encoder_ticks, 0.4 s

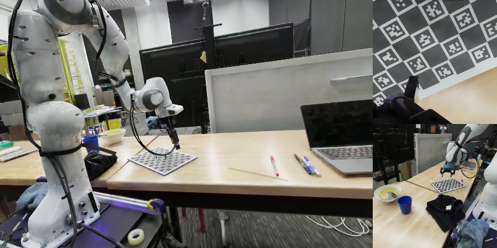R joints -17 2 -8 -151 -11 162 39, 427 -193 45, 12 -12 -99, 80 60 2, 86. Camera -380 -594 367, 90 37 -23, 35 -93 -12
1858,2067,1958,327,1919,3896,2489,86

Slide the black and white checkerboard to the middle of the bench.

1777,2007,1899,277,1795,3841,2893,85
